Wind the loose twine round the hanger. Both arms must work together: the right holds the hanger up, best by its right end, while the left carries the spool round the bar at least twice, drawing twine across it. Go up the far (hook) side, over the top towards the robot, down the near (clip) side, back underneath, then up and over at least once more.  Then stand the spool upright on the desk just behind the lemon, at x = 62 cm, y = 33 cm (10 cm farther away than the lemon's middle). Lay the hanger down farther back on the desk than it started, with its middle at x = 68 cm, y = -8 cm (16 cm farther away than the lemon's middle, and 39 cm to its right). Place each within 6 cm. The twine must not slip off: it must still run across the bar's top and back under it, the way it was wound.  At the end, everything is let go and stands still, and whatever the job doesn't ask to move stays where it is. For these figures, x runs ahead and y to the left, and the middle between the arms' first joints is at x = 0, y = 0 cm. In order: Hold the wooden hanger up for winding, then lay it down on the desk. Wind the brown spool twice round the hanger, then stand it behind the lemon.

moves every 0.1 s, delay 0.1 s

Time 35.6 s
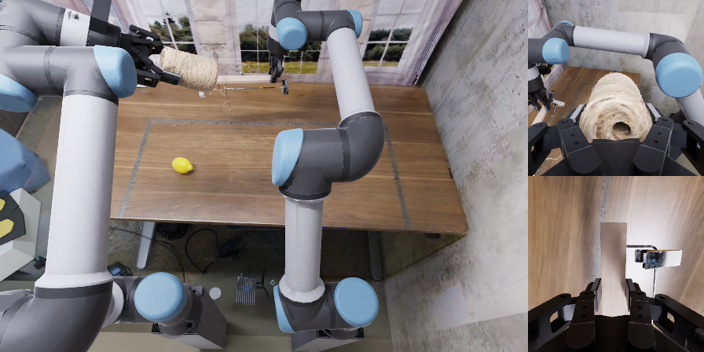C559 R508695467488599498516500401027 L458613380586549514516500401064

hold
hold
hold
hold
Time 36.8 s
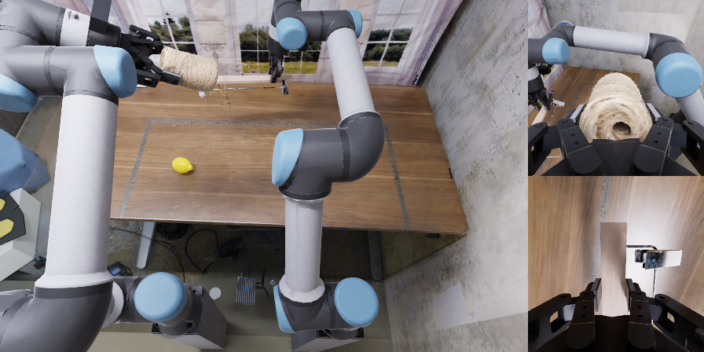C559 R508695467488599498516500401027 L458613381586549514516500401064

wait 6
L500503503
L499512512
L498526526
L496543539
L494559549
L492574554
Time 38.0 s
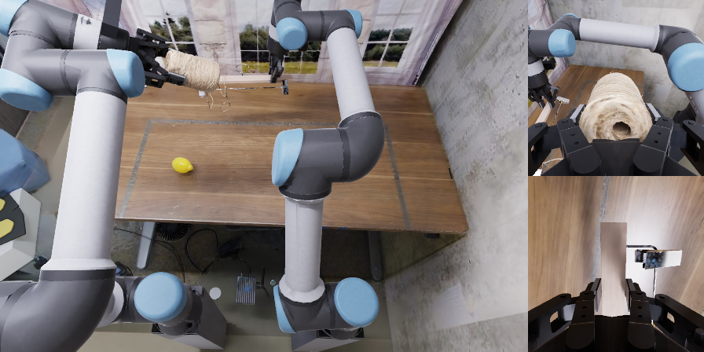C559 R508695467488599498516500401027 L457625392586549514515501401064

L491587556
L490598552
L490607546
L489614537
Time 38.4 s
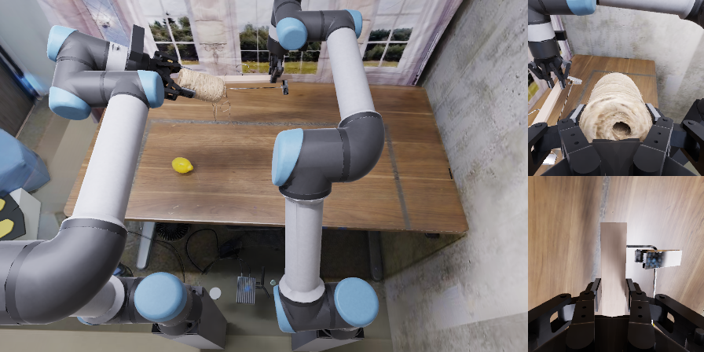C559 R508695467488599498516500401027 L455658411586549514515501401064

L490617527
L490617515
L491613503
L491608493
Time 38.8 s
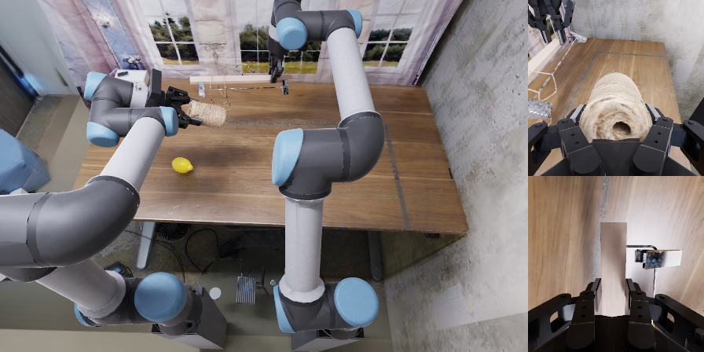C559 R508695467488599498516500401027 L452698418586549514515501401064

L493599484
L495588478
L496575473
L496563473
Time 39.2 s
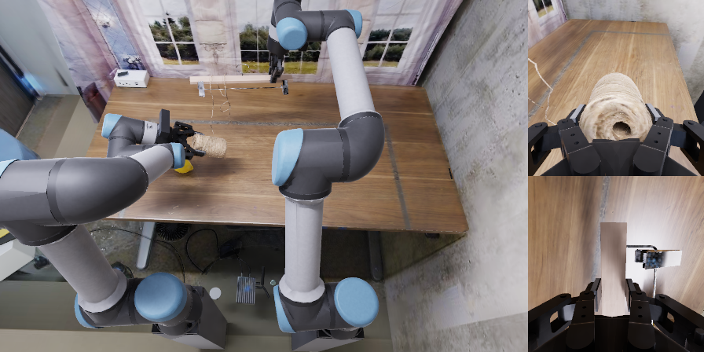C559 R508695467488599498516500401027 L450730411586550514515501401064

L497549474
L498536480
L499522486
L499512493
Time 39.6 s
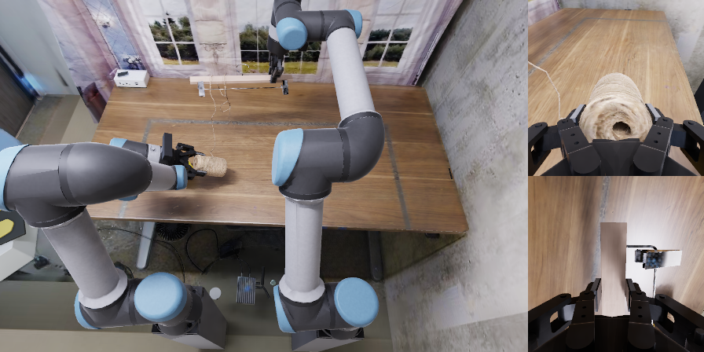C559 R508695467488599498516500401027 L449744404586550514515501401064

L499505496
L499503498
L499503498
L499502498
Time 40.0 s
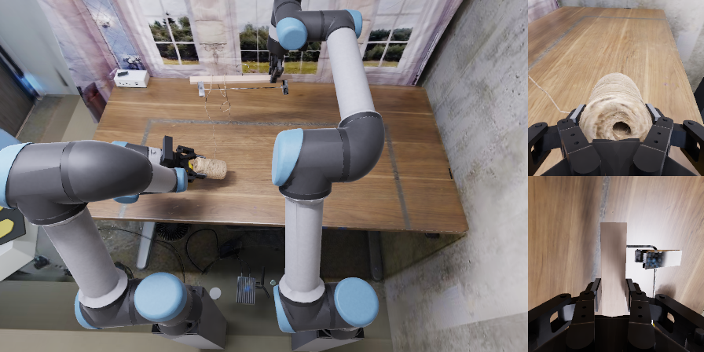C559 R508695467488599498516500401027 L449744404586550514515501401064

L499502498
L499502498
L499502498
L499502498
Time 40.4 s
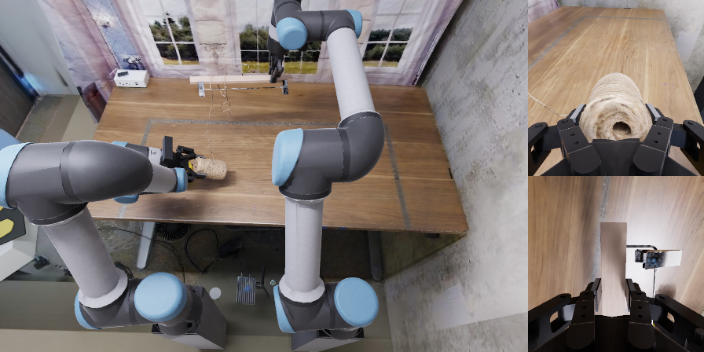C559 R508695467488599498516500401027 L449744404586549514515501401064

L500502499
hold
hold
hold
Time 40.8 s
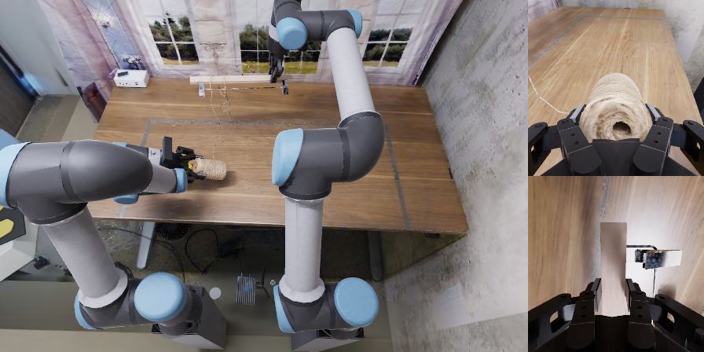C559 R508695467488599498516500401027 L449745404586549514516501401064

L498495508499500501490
L497489518
L494480532
L492475540
